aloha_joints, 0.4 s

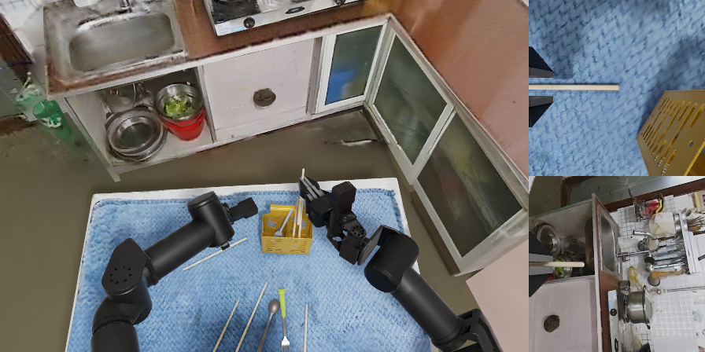R joints -38 -40 37 -114 -68 30 -22, 582 -68 351, 83 51 -22, 49 -86 -13, 5. L joints -72 24 -88 -69 32 69 -40, 525 165 67, 3 -5 -100, -87 -50 0, 19. Camera 67 10 1285, 50 2 -87, 3 -100 -1
[-1.262, 0.421, -1.527, -1.203, 0.554, 1.206, -0.699, 0.17, -0.668, -0.706, 0.653, -1.981, -1.186, 0.522, -0.389, 0.04]

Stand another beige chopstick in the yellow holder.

[-1.241, 0.339, -1.559, -1.066, 0.525, 1.157, -0.720, 0.18, -0.604, -0.704, 0.675, -1.962, -1.095, 0.441, -0.346, 0.00]
